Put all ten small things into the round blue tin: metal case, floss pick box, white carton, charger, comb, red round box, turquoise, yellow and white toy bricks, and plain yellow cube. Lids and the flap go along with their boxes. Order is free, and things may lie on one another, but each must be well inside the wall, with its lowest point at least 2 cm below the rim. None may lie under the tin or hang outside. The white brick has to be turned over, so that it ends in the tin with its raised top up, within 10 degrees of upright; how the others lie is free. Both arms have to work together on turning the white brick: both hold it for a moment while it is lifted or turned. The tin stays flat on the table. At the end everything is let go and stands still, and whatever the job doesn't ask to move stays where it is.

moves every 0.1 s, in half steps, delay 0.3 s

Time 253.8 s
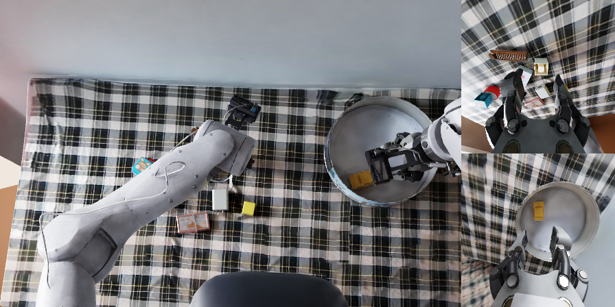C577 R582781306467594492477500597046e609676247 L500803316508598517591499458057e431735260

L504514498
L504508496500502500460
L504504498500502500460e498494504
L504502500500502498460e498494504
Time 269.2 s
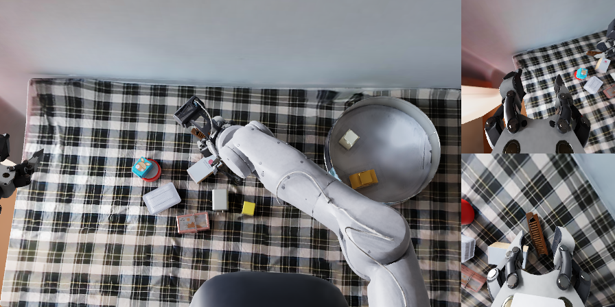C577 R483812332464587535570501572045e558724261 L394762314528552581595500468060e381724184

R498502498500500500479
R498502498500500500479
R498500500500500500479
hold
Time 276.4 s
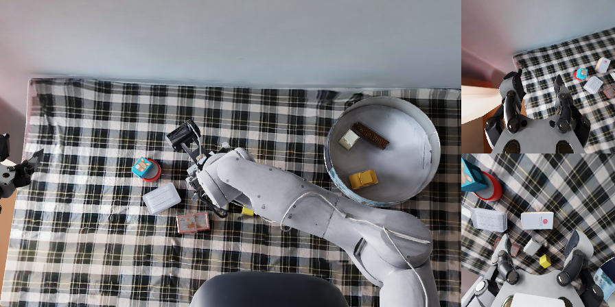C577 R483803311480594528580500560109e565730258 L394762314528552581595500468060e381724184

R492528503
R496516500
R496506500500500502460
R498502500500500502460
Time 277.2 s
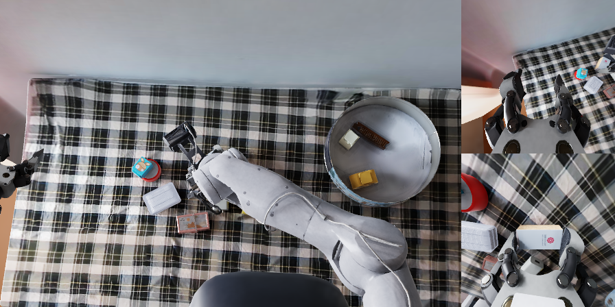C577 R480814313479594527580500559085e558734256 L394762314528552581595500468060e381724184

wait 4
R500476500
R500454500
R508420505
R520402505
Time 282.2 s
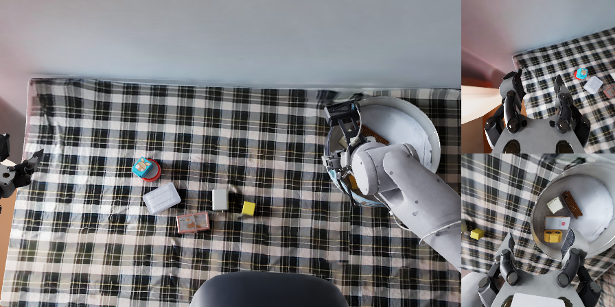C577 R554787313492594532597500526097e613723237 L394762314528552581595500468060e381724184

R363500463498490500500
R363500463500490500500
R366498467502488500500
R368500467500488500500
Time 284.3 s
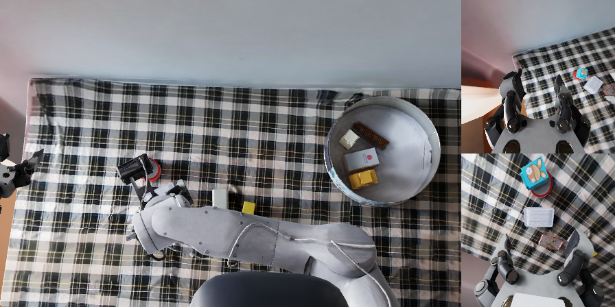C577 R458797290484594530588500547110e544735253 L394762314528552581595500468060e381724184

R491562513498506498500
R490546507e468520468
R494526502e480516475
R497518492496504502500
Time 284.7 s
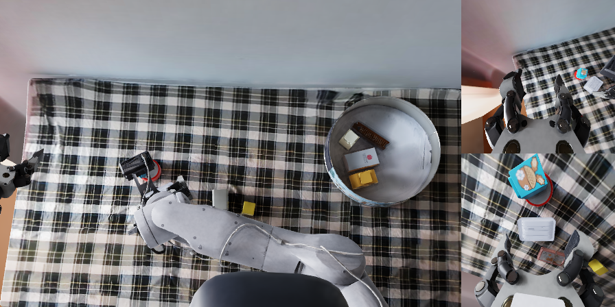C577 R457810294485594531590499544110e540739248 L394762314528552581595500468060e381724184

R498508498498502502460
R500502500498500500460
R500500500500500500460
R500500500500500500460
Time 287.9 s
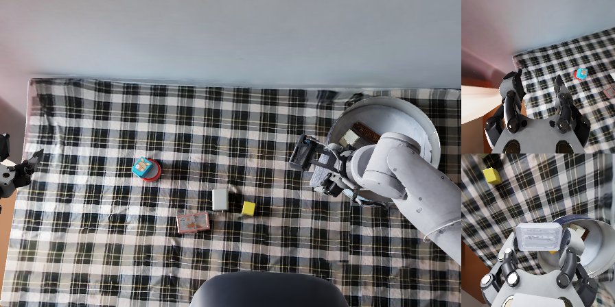C577 R555787305468594512536501593086e618718233 L394762314528552581595500468060e381724184

R630536520502484500490
R615566518502486500490
R593594506498486496490e478430560
R583604507499490492490e468478554
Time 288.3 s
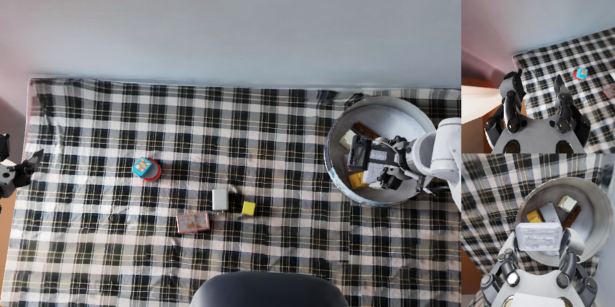C577 R580789309465593508522500598086e621713231 L394762314528552581595500468060e381724184

R554590500497494492490e469506542
R520564495496498494490
R498534502
R500522498
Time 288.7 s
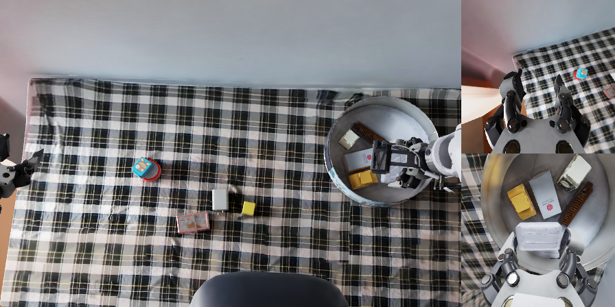C577 R593807309467594505516500599086e619706238 L394762314528552581595500468060e381724184

R502510498500500500514
R502504498500500500514e498492506
R502502500500500500512e498490506
hold
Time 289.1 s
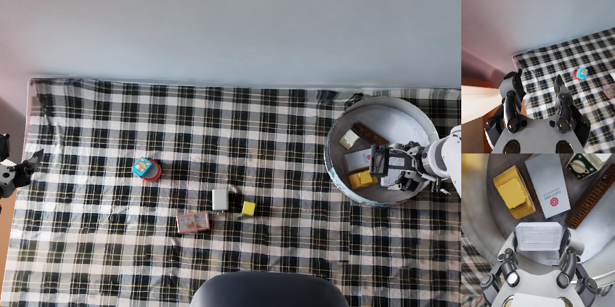C577 R592811310467594505515500599086e616708241 L394762314528552581595500468060e381724184

hold
hold
hold
hold
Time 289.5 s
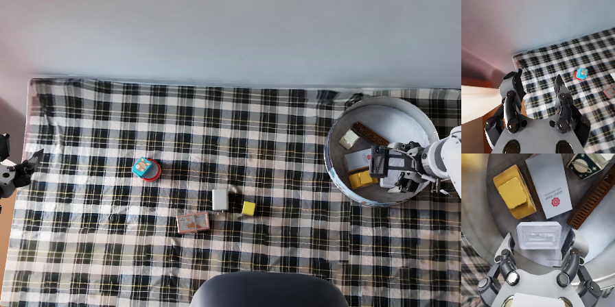C577 R592812310467594505515501599098e616707241 L394762314528552581595500468060e381724184

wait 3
R500478500
R500458502
R482430503502504502500
R464412500502506502500
R424418501502506506500
R394432503504508506500e502458500
R373458494502508506500e491470515
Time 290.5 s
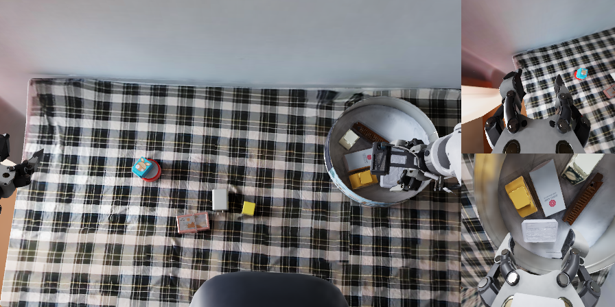C577 R589800309467594505517501598098e619702239 L394762314528552581595500468060e381724184

R369474493500508504500
R365490491498508504500
R363496491500508506500
R361498491500508506500e466524536
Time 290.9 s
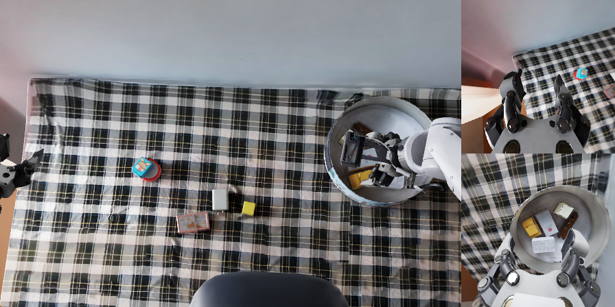C577 R566791310465593510527500596098e618696241 L394762314528552581595500468060e381724184

R361500487500506506500e460532539
R357500487500508506496
R361500487500508506500
R357498487500508506500
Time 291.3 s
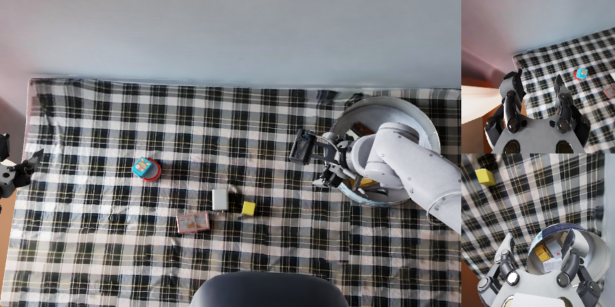C577 R540790310463592515535499594098e611698248 L394762314528552581595500468060e381724184

R359500487500508506500e429542541
R359500487500508506500e422548537
R359502487500510506500
R359502487500508506500
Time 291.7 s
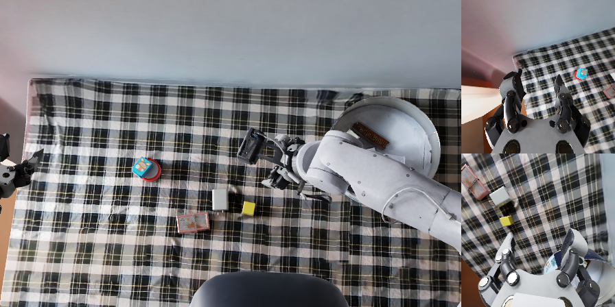C577 R513790309462590520543499590095e598703257 L394762314528552581595500468060e381724184

R357504487500508506500
R359508489500510506500e391548515
R359510487500510506500e386550504
R371514484498508506495
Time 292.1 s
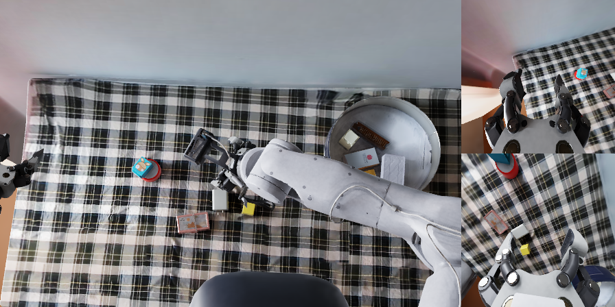C577 R486790309461589525551499586095e580711263 L394762314528552581595500468060e381724184

R383516486500506504495
R411518492500506504500
R433518490500504504500
R468510494
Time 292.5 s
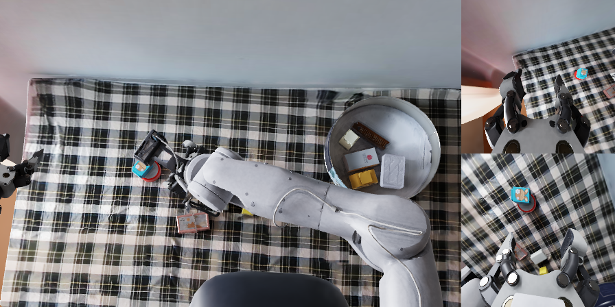C577 R462793308460587528557499582091e560718264 L394762314528552581595500468060e381724184

R488504495
hold
hold
hold
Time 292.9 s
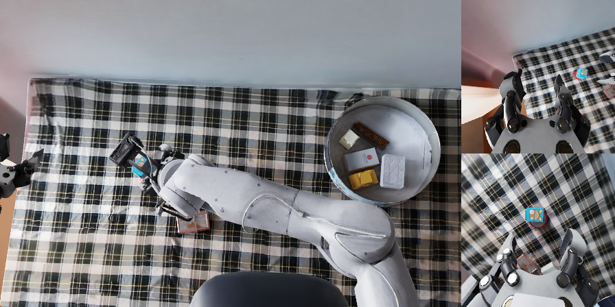C577 R453795307459587529559500581091e550720262 L394762314528552581595500468060e381724184

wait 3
R490520503
R482540505498500498500
R477562510
R471570516
R477562512
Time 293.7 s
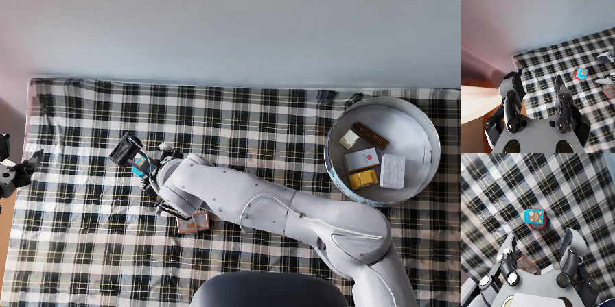C577 R452799308460587529559500581091e546722260 L394762314528552581595500468060e381724184

R480548507
R488528503
R496516498
R500506500500500500460
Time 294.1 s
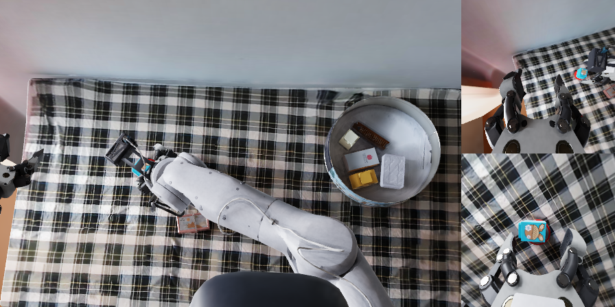C577 R447811311460587529558500581091e536726255 L394762314528552581595500468060e381724184

R502502500500500500460
R500500500500500500460
R500500502500500500460
R502500502500500500460
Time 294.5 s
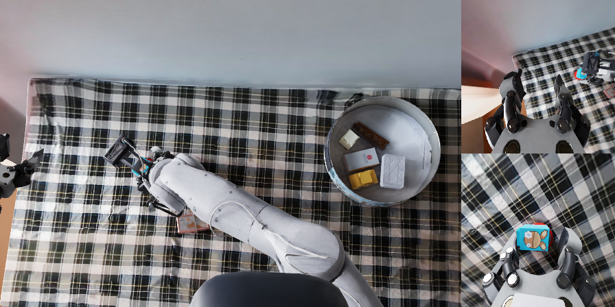C577 R446813311460587528559501581060e532727253 L394762314528552581595500468060e381724184

R502500500500500500460e504508498
R502500500500500500460
hold
hold
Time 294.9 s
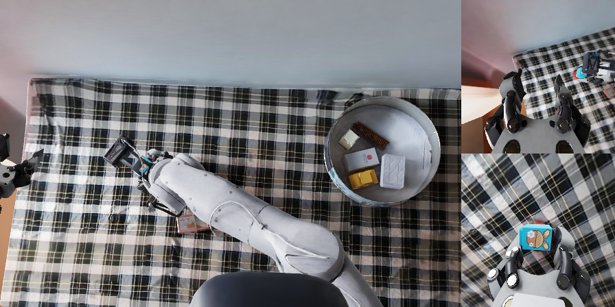C577 R446813311460587529558499581056e532727253 L394762314528552581595500468060e381724184

hold
hold
R502478504
R502454506
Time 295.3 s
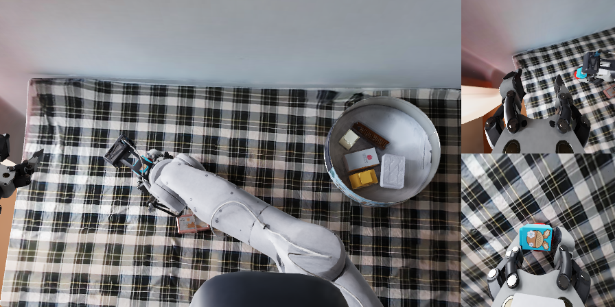C577 R446813311460587528559501581056e533727253 L394762314528552581595500468060e381724184

R517424513502504502490
R535406514502506502490
R574416525502512502490
R606430533502520502490e616492526
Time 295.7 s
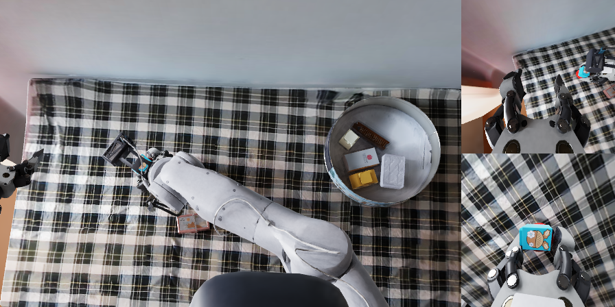C577 R448805311461587529560501580056e540725256 L394762314528552581595500468060e381724184

R629456538502524500490e621506510
R631472535500524502490
R634490533500524502490
R639496535500526500490
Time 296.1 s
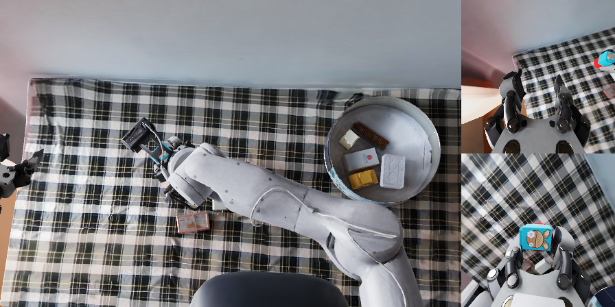C577 R466791316464587534569500572056e559722261 L394762314528552581595500468060e381724184

R639498535500526500490
R637496535500524500490e588512468
R637496535502526500490e582514463
R634500531500526502490
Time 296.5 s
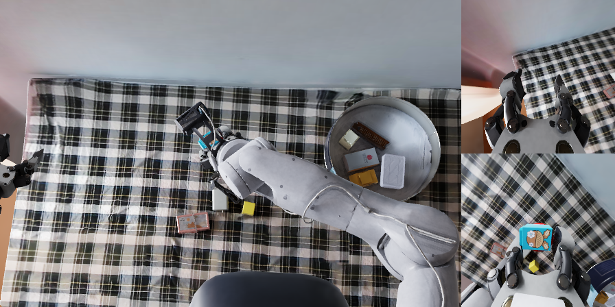C577 R493790322470587539580501560056e580723259 L394762314528552581595500468060e381724184

R634500531500526500490
R637498535500526500490
R636498533502526500490
R638498533502526500490e551506459
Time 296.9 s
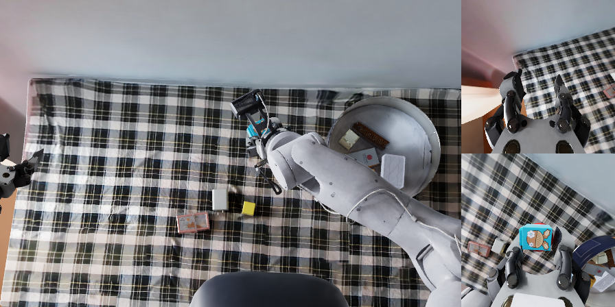C577 R520790328478587544590501545056e595724252 L394762314528552581595500468060e381724184

R638500531500526500490e543508459
R638502531500526500490
R638506531500526500490
R638510533500526500490
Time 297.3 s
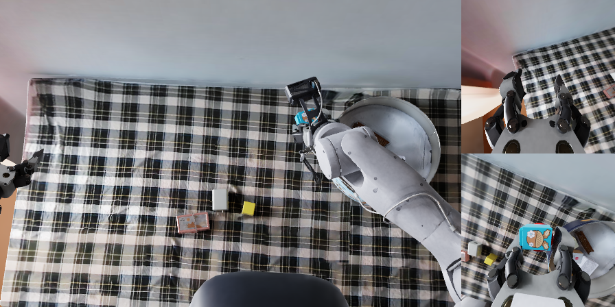C577 R546790334485587548596501528056e606723245 L394762314528552581595500468060e381724184

R634526531500526500490
R630540529500526498490
R593564518500518498490e487530493
R561578512500512500490e478540497
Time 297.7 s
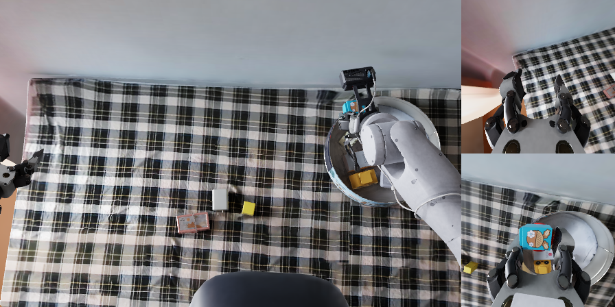C577 R573792341493587549599501511056e610724240 L394762314528552581595500468060e381724184

R518574503
R504556500
R496532502
R498520500
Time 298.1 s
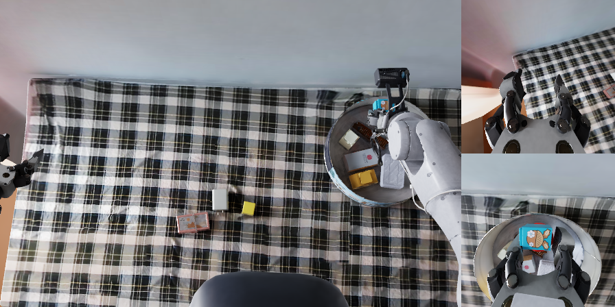C577 R588806344499587549600500501056e608728239 L394762314528552581595500468060e381724184

R498508500500500500514
R498502500500500500514
R498500502500500500512
hold
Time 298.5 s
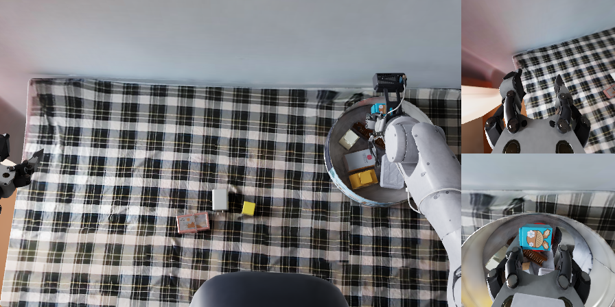C577 R588811344499587549600501501057e606730240 L394762314528552581595500468060e381724184

hold
hold
hold
hold
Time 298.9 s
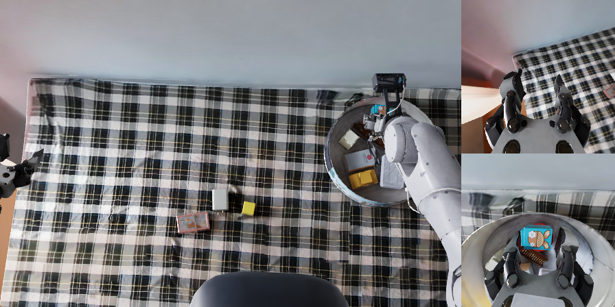C577 R587811344499587549600501501069e606730240 L394762314528552581595500468060e381724184

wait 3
R500478498502498498500
R500456496
R485430489502492500500
R471414482500486500500
R436422464498470500500
R411436450498458498500
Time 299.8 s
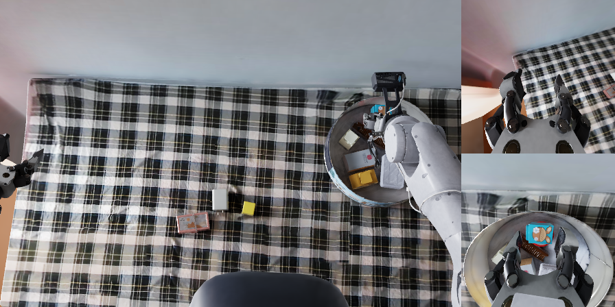C577 R585804342498587549600500504069e609728239 L394762314528552581595500468060e381724184

R398464439496454498500
R394480437496452498500e503506492
R393494435496452496500e496514496
R387500433496452498500
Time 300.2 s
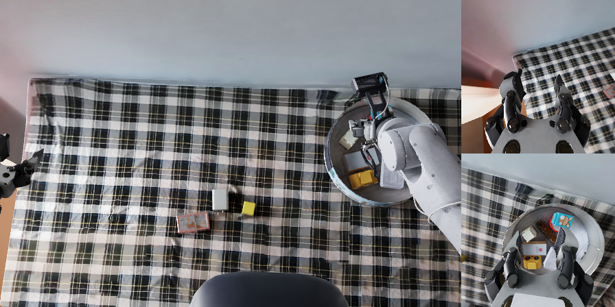C577 R568791333485588545595501530069e614724236 L394762314528552581595500468060e381724184

R385500431496452498500
R385502431496452498500
R385500435496450498500
R385500433496450496500
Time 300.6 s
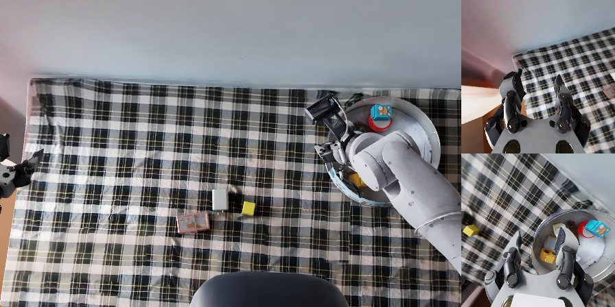C577 R547790319473590535579500561069e612725237 L394762314528552581595500468060e381724184

R385498435498452496500e456522529
R383498434498450496500e448524531
R381502432498450498500
R383504432498452498500
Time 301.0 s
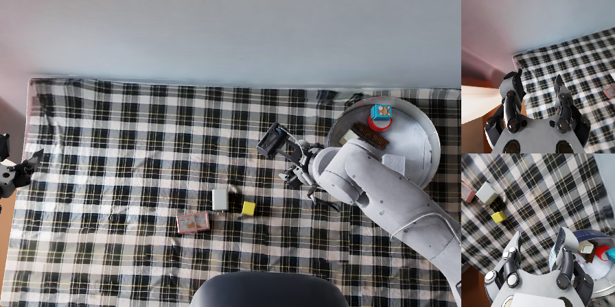C577 R525790306466592522553499585069e606727242 L394762314528552581595500468060e381724184

R385508431498452496500
R385510433500450494500
R396514439500454496500
R404516444500460496500
